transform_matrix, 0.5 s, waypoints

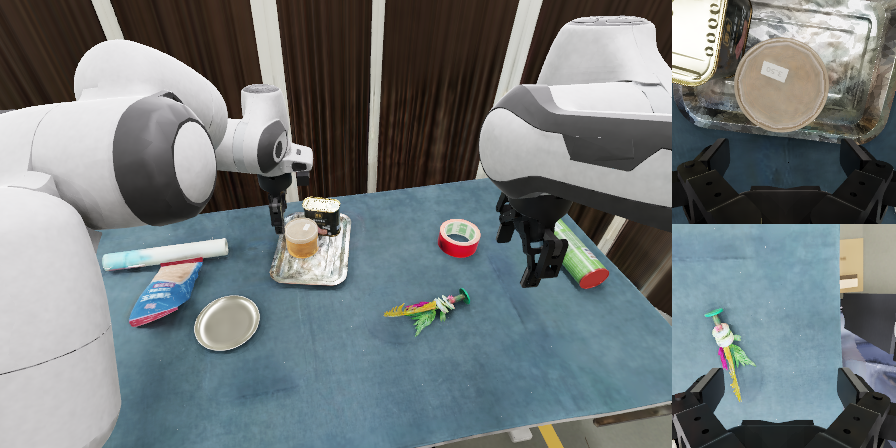R 330 -256 298, -2 -1 -100, -100 -2 2, 85. L 666 137 111, 0 0 -100, -100 1 0, 85. Camera -53 23 740, 74 -2 -67, -5 -100 -3
right matrix: 0.017 -1.000 -0.020 0.330 -1.000 -0.017 -0.010 -0.256 0.010 0.020 -1.000 0.298; gripper: 0.085
left matrix: -0.009 -1.000 0.003 0.666 -1.000 0.009 0.003 0.137 -0.003 -0.003 -1.000 0.111; gripper: 0.085

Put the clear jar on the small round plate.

left matrix: -0.011 -1.000 0.001 0.669 -1.000 0.011 0.004 0.125 -0.004 -0.001 -1.000 0.066
